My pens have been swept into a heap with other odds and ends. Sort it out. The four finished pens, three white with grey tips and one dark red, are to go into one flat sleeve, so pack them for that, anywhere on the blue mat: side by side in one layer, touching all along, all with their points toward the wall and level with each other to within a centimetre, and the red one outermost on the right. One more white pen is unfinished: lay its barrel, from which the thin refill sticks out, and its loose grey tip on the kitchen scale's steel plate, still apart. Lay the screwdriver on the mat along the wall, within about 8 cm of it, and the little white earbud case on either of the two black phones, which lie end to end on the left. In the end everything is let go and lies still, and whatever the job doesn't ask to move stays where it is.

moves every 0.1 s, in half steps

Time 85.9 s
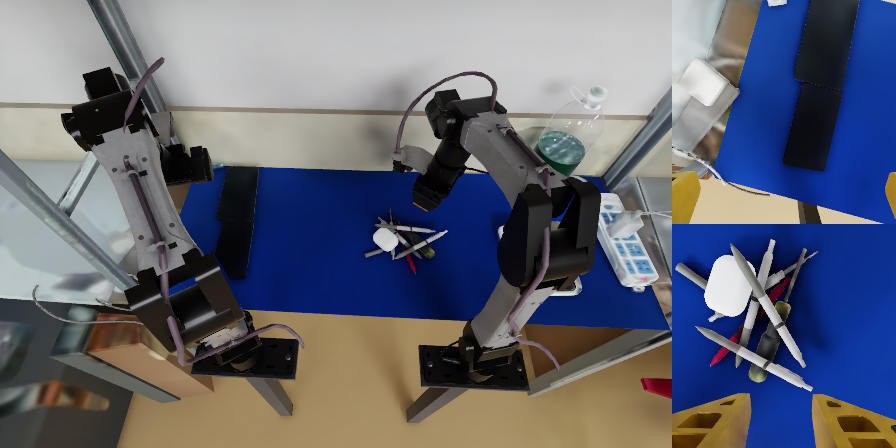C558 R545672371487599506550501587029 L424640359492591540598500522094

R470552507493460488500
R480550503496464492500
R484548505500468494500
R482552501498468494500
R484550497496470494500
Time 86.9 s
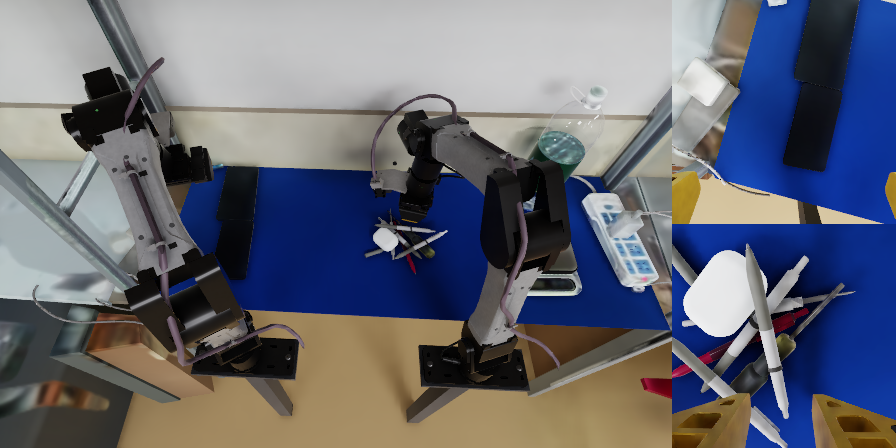C558 R540686373492600502519500598029 L424640359492591540598500522094

R496528494496476498500
R494528496496478500500
R494528494498480500500
R494524494498484500500
R496518492496488500500
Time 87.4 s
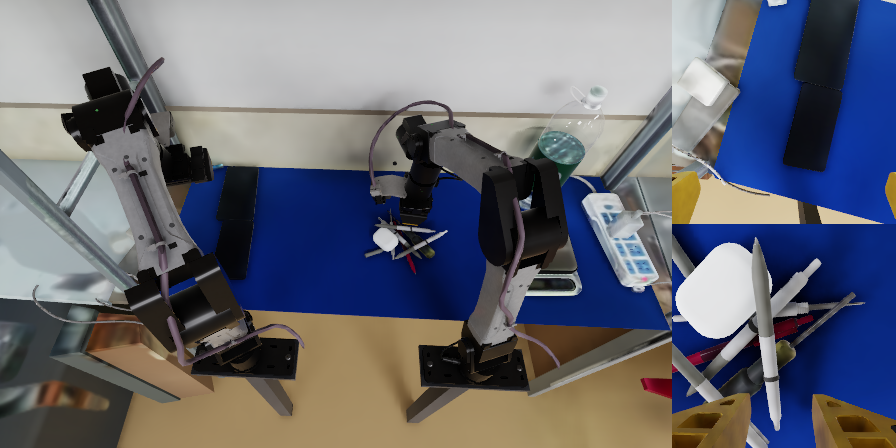C558 R540689373493600501510500600029 L424640359492591540598500522094

R494512494496490500500
R494512494496492500500
R494510494498494500500
R494510496
R496508496
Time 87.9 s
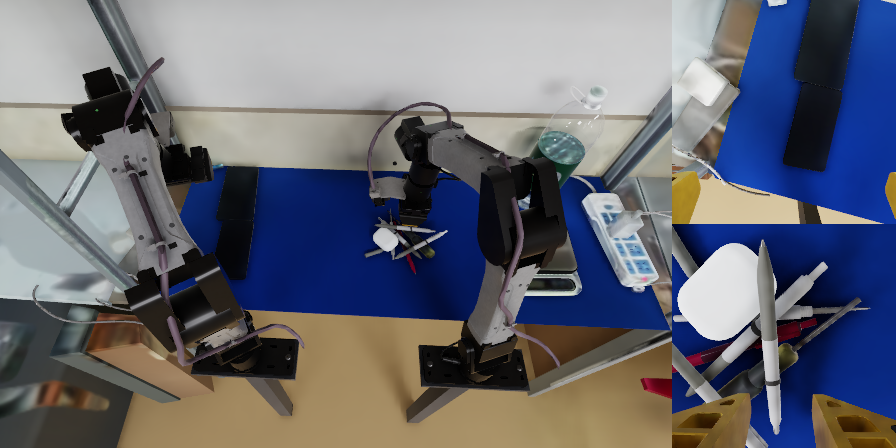C558 R540690373493600500507500600029 L424640359492591540598500522094

R498506496
R498504498
hold
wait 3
R506514496498502504500
R512526491498504508500
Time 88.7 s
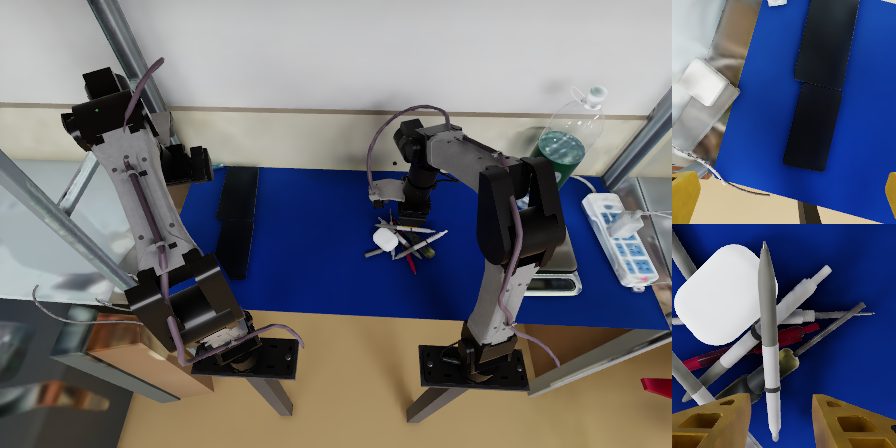C558 R539692372492600500506500600029 L424640359492591540598500522094

R512522489498502506500
R510518492498502506500
R506514500502502506500
R506514500
R506512500
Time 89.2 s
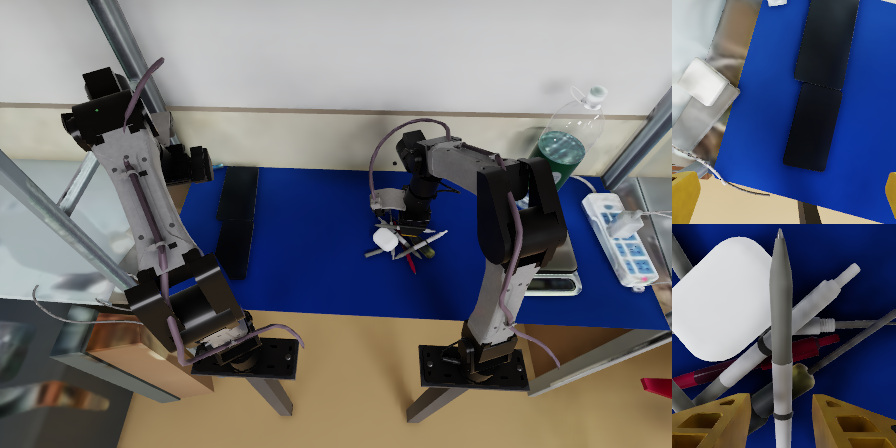C558 R540698371490599499506501600029 L424640359492591540598500522094

R504512502
R504510502
R502512498
R498512498
R498508496498500500500
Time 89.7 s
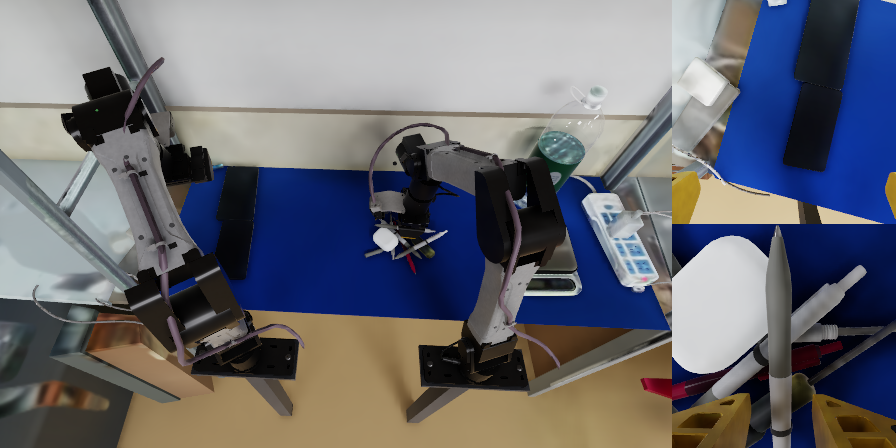C558 R540700371489599500506501600029 L424640359492591540598500522094

R500504498
hold
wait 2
R500500500500502500495
R500500500500502500495
R502500500500502500492
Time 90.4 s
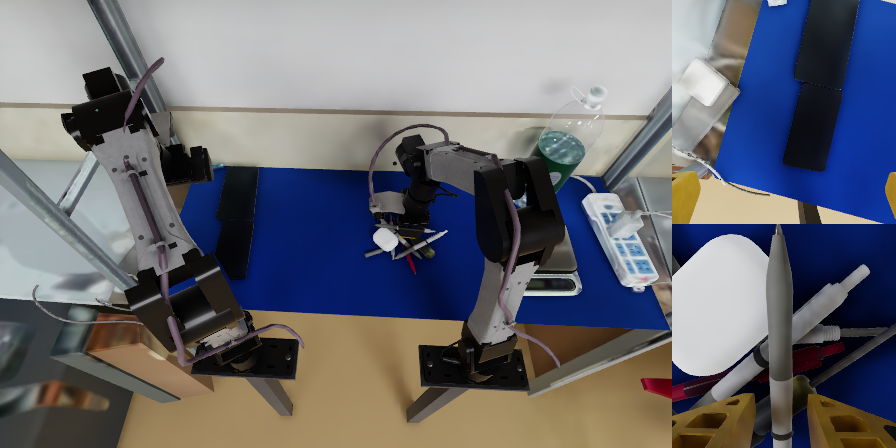C558 R540700371489599500506501600023 L424640359492591540598500522094

R500500500500502500492
R500500500500502500492
R502500500500502500492
R500500500500502500494
R500500500500502500495
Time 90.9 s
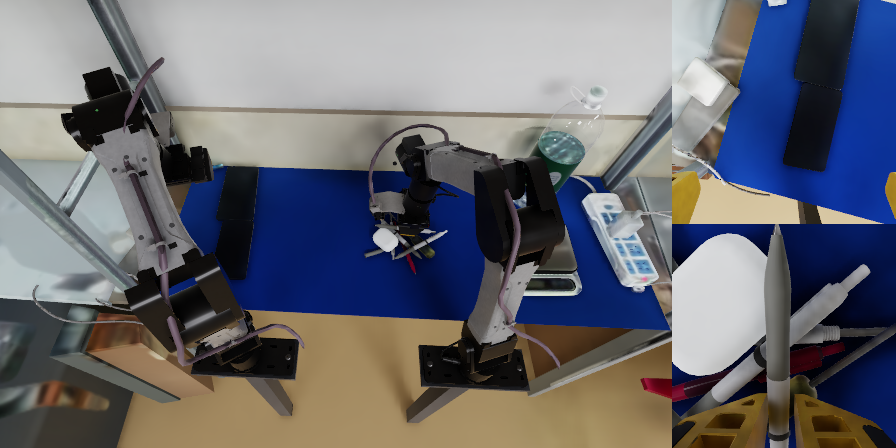C558 R540700371489599500506501600011 L424640359492591540598500522094

R500500500500502500495
R500500500500500500495
R500482504506500502506
R498464510512500505500
R497442514520500507500
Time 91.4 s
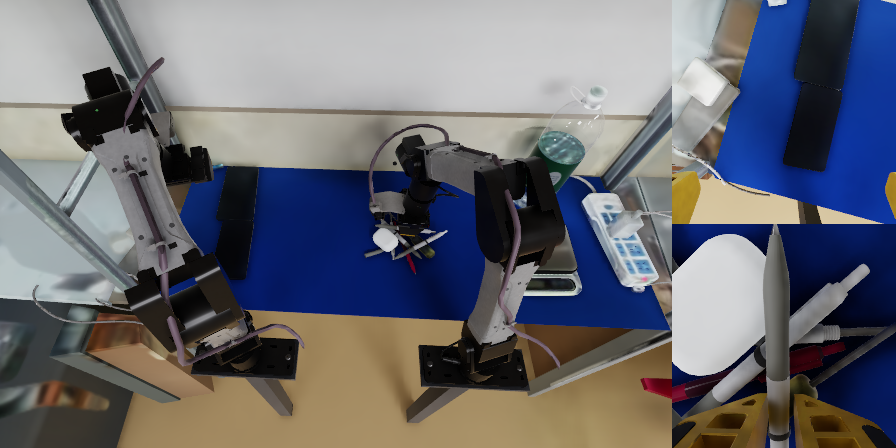C558 R540700371489599500506500600011 L424640359492591540598500522094

R495420518526500509500
R495428518524500507500
R497450512516500505500
R498472508510500504500
R498476508508500502500
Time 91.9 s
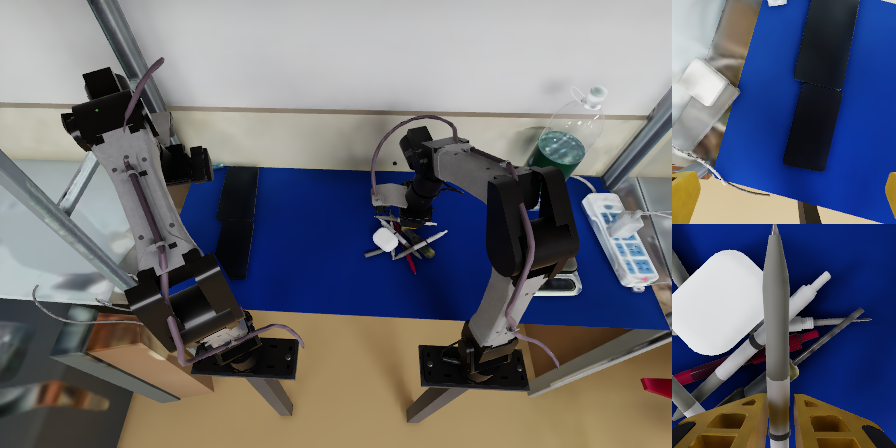C558 R539693372487599508506493600011 L424640359492591540598500522094

R498476506508500502500
R498476506508500502500
R498478506506500502500
R500484506
R500492504
R498494504
R498494504
R498494504
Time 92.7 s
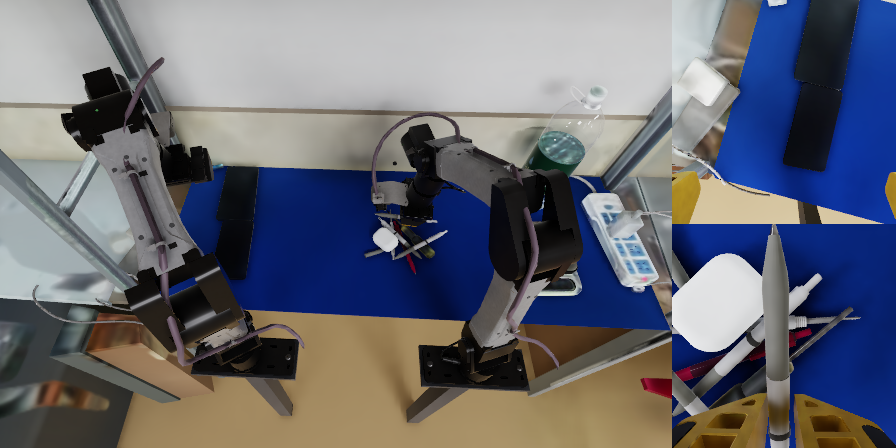C558 R539691372486598511507490599011 L424640359492591540598500522094

R498494506
R498496504
hold
hold
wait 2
R490482494500508500500
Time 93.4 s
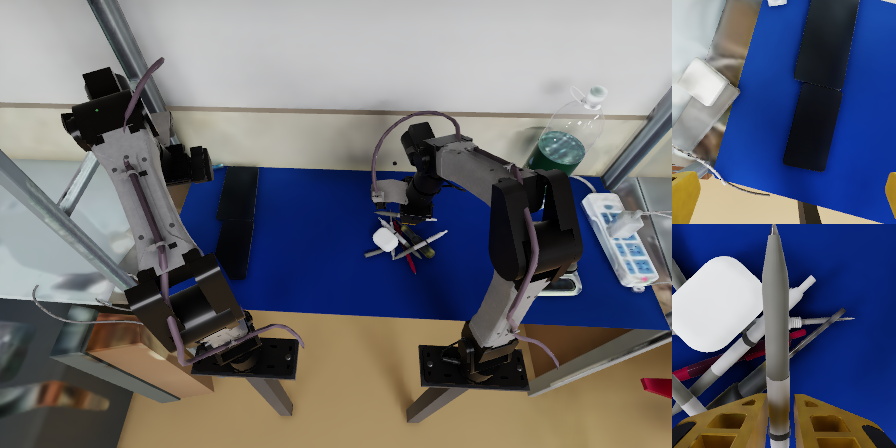C558 R539690373486598511507490599011 L424640359492591540598500522094

R478464491500516500500
R455450484500530498500
R441448481500542496500
R435466477498552494500
R437484477498560494500
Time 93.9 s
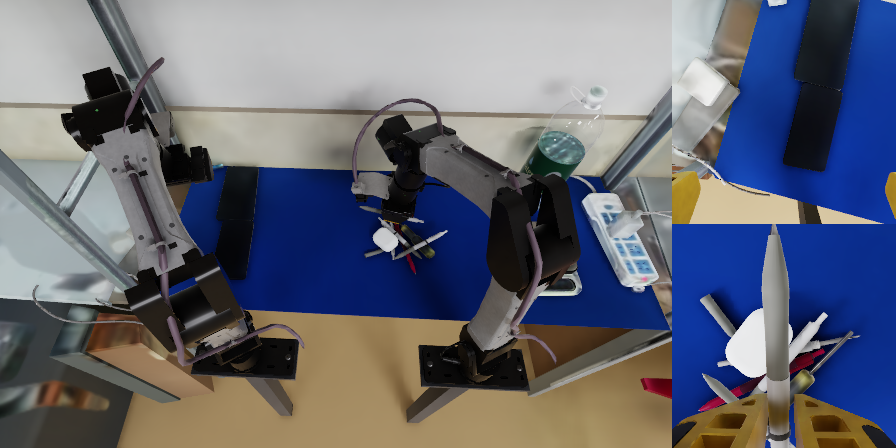C558 R527681368488599511523492597011 L424640359492591540598500522094

R441502477496564492500
R441514477494564492500
R441526477492564490500
R441536475490564490500
R441538475490566490500
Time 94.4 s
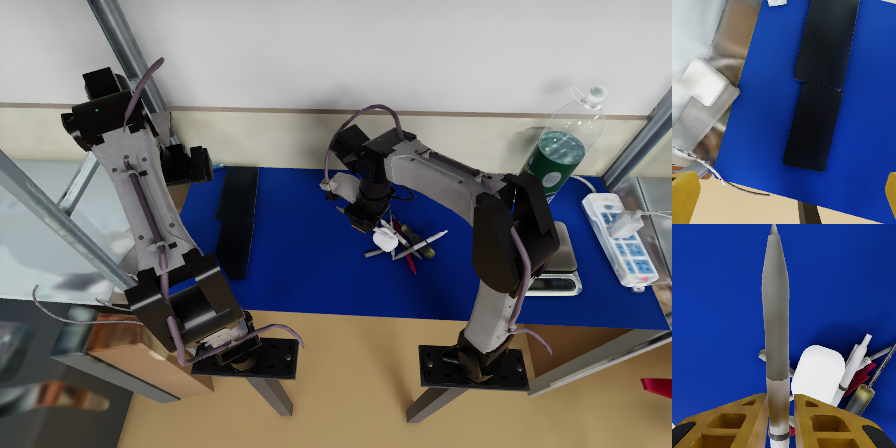C558 R512680361493599510554495584011 L424640359492591540598500522094

R439534475490566490500
R437534477492566492500
R437534477492564492500
R437536475492564492500
R437536475492562492500
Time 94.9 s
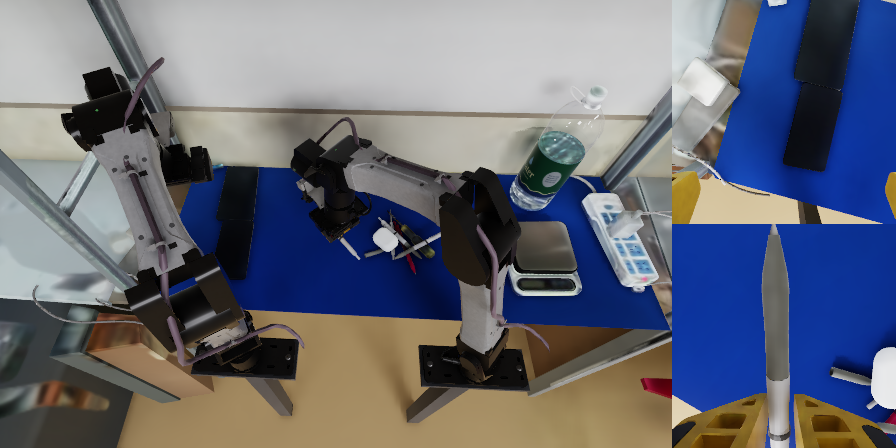C558 R497682356497600506580499560011 L424640359492591540598500522094

R437538473492562494500
R437538471492562494500
R437546471490562494500
R437554471490562496500
R453574476492556494500
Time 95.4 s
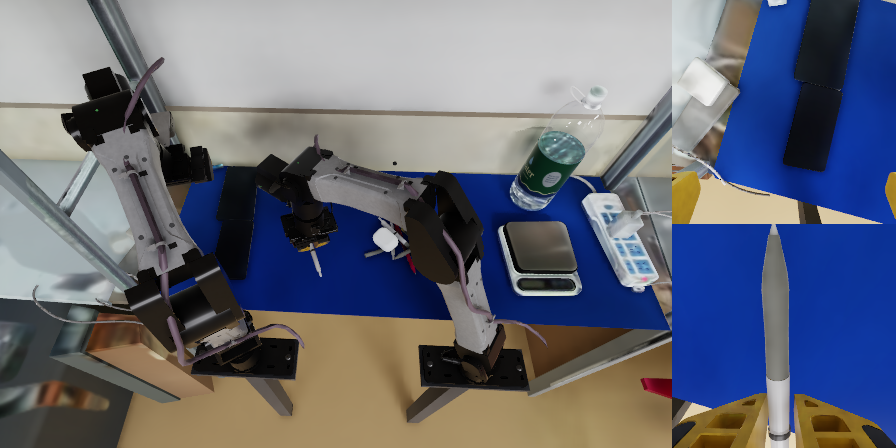C558 R484686350498600502596501528011 L424640359492591540598500522094

R471584481492546494500
R481584489494538494500
R495578488494528490500
R507578486493528488500
R511576485493526488500
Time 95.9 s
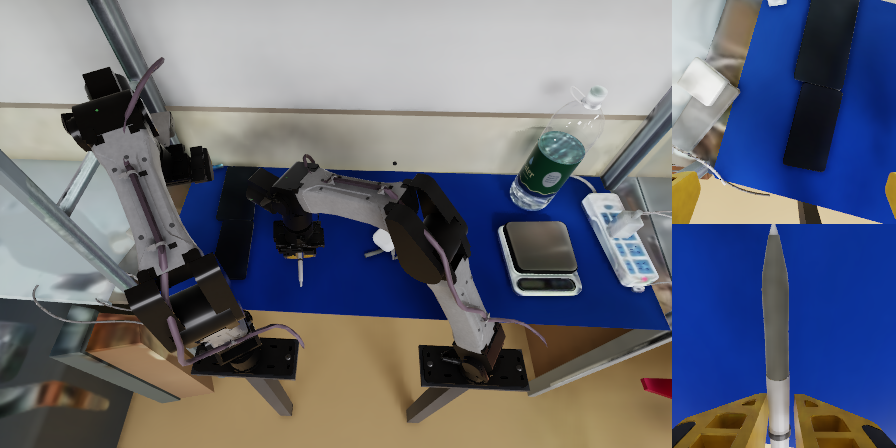C558 R478694350495600502600505507011 L424640359492591540598500522094

R515572487493526488500
R517568487493522486500
R517560487493516486500
R517560487493512486500
R515562487495510488500
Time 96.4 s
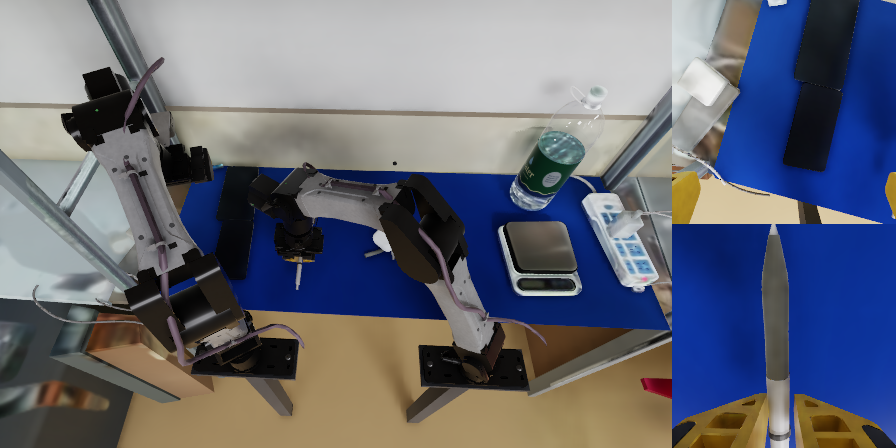C558 R478698350495600502600505495011 L424640359492591540598500522094

R517566487495510488500
R519564487493510486500
R519558487493506486500
R517552487495504488500
R517548487495502488500
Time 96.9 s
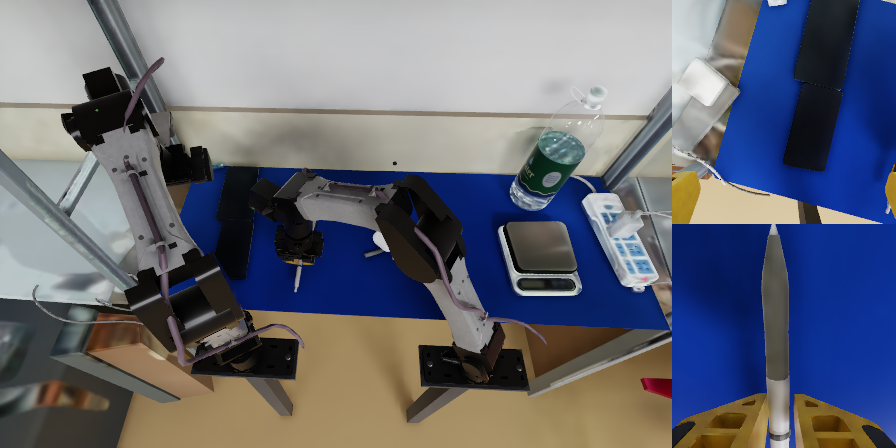C558 R478701349495600501599505490011 L424640359492591540598500522094

R517546487495500488500
R517544487495500488500
R517544487495500488500
R516536491496500490500
R510522496498500492500
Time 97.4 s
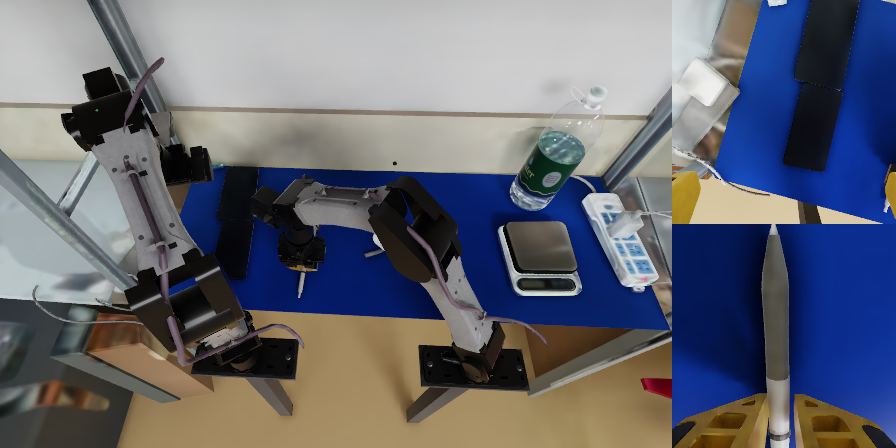C558 R480706348500600499599500490011 L424640359492591540598500522094

R504508500
hold
hold
hold
hold
R500500502502500500514
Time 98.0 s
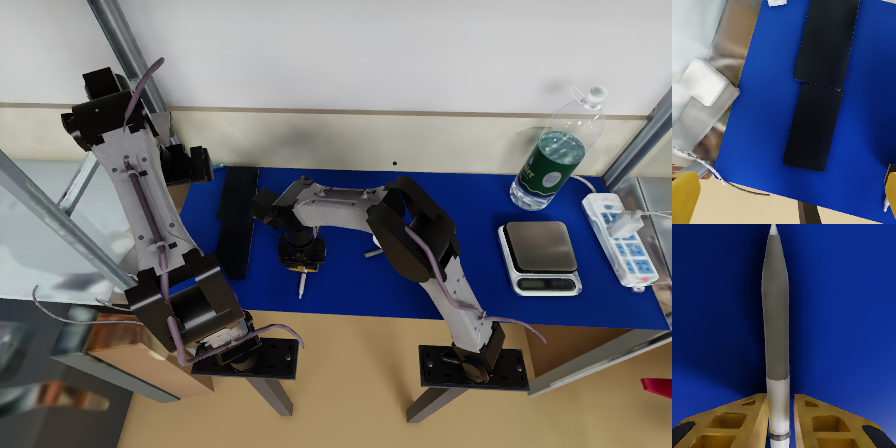C558 R480706348501600499599499490013 L424640359492591540598500522094

R500500502502500500505
hold
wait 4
R494476502502500506500
R490454506507500512500
R486426509511500518500
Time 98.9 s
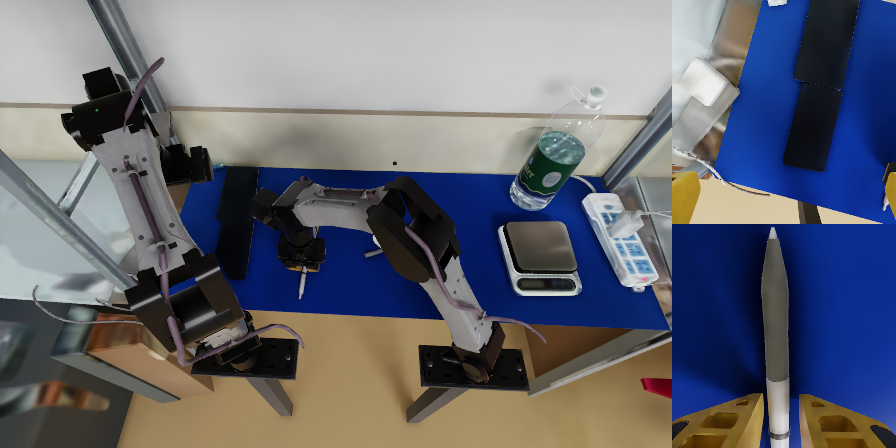C558 R480706348500600500599500490016 L424640359492591540598500522094

R480400511515500525500
R497370512513490523500
R514358509509480516500
R534370510502466510509
R535378520503454514509
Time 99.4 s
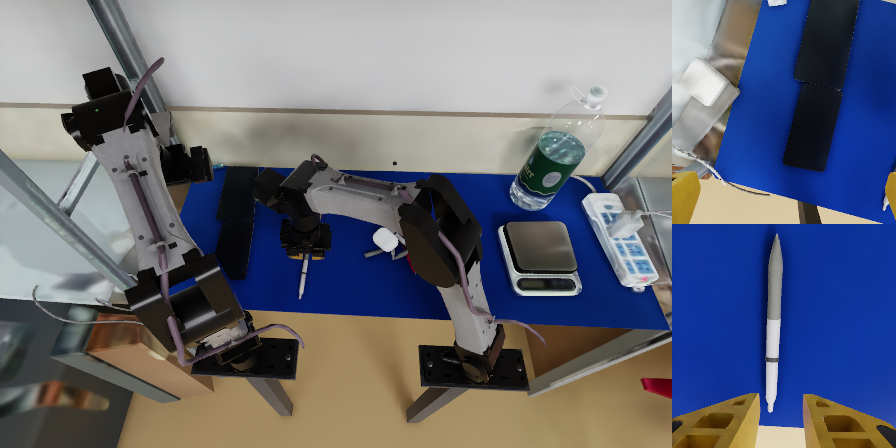C558 R484689348497600502600503499022 L424640359492591540598500522094

R543400522503448514505
R543416518503444514500
R543434512503440514500
R544448508501438512500
R552460504498438508500
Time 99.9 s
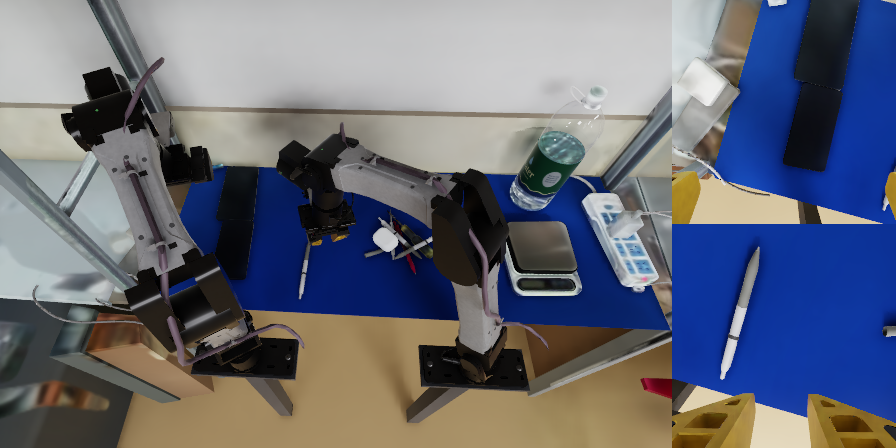C558 R494680351495600500595505530025 L424640359492591540598500522094

R556468502498438506500
R556470502498438506500
R556468500500438506500
R556468500500438506500
R556468500500438506500
